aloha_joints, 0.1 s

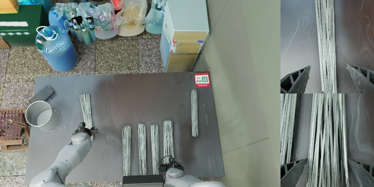R joints -96 -58 24 -71 68 -2 -35, 168 -172 19, 37 -2 -93, -5 -100 0, 68. L joints 75 -50 -30 -61 -78 9 22, 385 316 81, 49 8 -87, 16 -99 0, 60. Camera 65 9 1571, 34 -1 -94, -4 -100 0
[1.315, -0.869, -0.526, -1.071, -1.353, 0.156, 0.379, 0.73, -1.671, -1.016, 0.414, -1.241, 1.182, -0.035, -0.616, 0.82]

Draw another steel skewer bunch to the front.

[1.315, -0.869, -0.526, -1.071, -1.353, 0.156, 0.379, 0.74, -1.691, -1.017, 0.406, -1.247, 1.174, -0.053, -0.625, 0.32]
